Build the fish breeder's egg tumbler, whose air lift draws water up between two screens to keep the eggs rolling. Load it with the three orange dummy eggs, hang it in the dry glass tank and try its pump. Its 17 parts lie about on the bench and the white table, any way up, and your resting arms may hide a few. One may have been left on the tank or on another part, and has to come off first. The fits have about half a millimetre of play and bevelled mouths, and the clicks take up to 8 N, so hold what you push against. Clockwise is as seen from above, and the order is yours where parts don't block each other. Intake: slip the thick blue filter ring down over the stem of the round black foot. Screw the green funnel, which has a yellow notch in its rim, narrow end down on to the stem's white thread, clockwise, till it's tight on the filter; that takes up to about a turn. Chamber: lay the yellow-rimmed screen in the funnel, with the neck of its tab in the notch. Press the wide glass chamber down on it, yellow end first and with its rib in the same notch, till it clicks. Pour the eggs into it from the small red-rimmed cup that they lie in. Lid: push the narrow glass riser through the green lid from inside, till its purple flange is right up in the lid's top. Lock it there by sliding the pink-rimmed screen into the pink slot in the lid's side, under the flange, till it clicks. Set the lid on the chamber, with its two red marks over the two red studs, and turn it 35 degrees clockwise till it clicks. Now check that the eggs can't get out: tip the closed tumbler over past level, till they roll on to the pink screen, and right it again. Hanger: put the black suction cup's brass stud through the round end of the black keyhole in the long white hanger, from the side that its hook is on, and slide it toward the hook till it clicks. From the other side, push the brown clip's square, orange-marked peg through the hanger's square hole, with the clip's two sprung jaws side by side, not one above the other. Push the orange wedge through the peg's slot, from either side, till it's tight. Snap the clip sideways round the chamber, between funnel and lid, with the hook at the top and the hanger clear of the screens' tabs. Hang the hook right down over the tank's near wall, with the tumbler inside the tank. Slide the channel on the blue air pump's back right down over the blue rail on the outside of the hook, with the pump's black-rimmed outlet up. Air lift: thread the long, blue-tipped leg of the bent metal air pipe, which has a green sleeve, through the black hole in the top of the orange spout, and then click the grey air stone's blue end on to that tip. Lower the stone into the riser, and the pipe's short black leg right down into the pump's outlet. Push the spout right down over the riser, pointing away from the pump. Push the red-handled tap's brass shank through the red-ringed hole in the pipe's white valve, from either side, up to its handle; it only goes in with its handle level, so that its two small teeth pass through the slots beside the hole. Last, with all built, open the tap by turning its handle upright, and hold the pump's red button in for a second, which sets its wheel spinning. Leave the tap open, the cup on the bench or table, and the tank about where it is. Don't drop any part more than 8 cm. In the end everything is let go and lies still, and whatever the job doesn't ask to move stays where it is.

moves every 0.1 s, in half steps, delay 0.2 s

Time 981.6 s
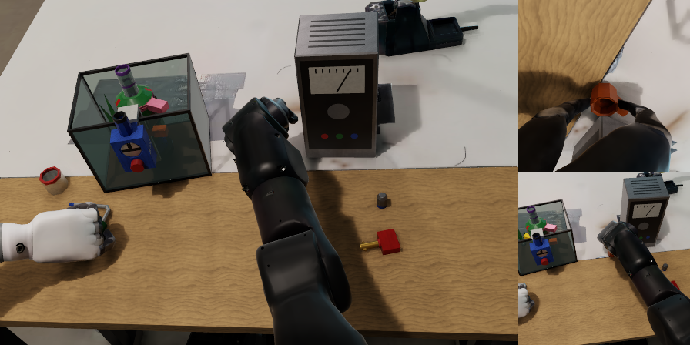C550 R484671397517598505465501594030e494626313 L406677370508573567597509478017e341618309

hold
hold
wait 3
L500490500
L500482500
L500466500499502498490
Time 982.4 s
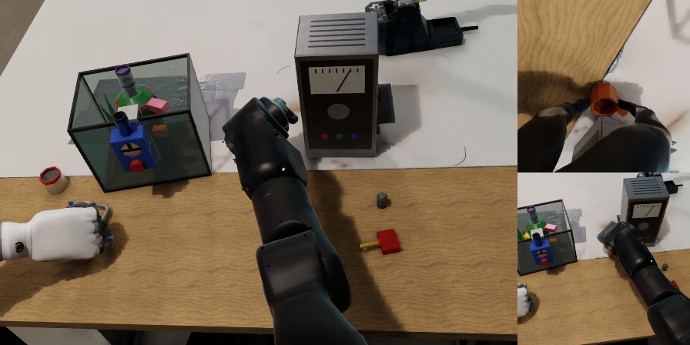C550 R484671397517598505465501594030e494626313 L406677370508574567597509478017e340617310

L502454499500502496490
R500492500 L504448500497504486490
R500484500e518498504 L509454495493504479490
R500466500502498504490e526502502 L509464495491506473490
R513452502504500500490 L510470493490506469490e497496499
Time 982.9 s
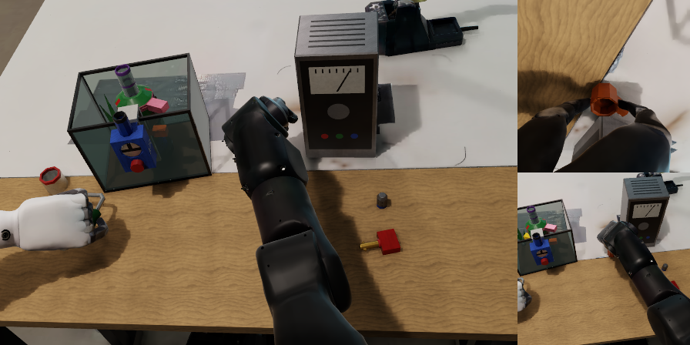C550 R482671396515599504464501593030e495626313 L408667369517574564597498476017e338613309

R507452496512498510490 L508474494489504467490
R498462488515494519490 L509476491488506468490
R499480476516492526490e554556465 L511476492489506465490
R505488470518492529490e563558460 L514476493489504465490
R516492471520494526490 L514482488487504466490
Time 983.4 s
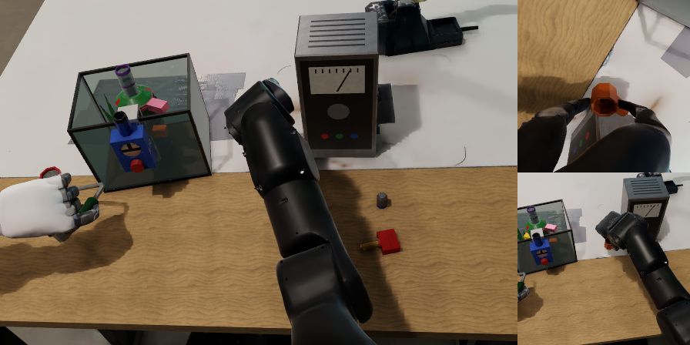C550 R481659395505599514460489591030e500631311 L410659368540572557591470472017e338613309

R514492470518494526490 L516480487487504466490
R504492469518490529490 L516480487487504466490
R500490470519490531490e555538458 L516480487486504465490
R503490471516492530490e562532458 L516482487486504465490
R513492473516494526490 L518482486486502465490
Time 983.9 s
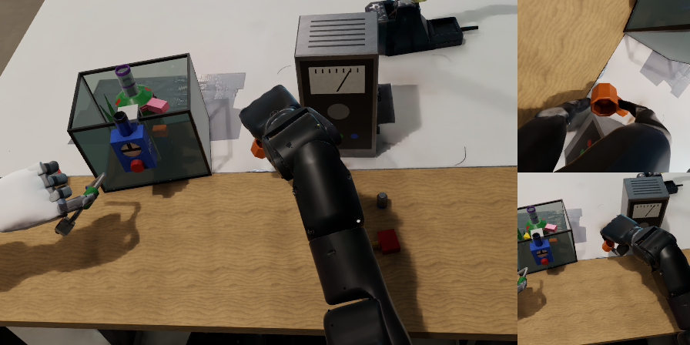C550 R479652387473591531457460581030e511643300 L414651366565559548575438474017e340618308

R509490475515494528490 L518480486486502465490
R503490471514492531490 L518480486486502465490
R500488470514492531490e546518462 L518478486486502465490
R501488472512492532490e549514465 L519478485486502465490
R509494475509492527490 L518476484485500463490
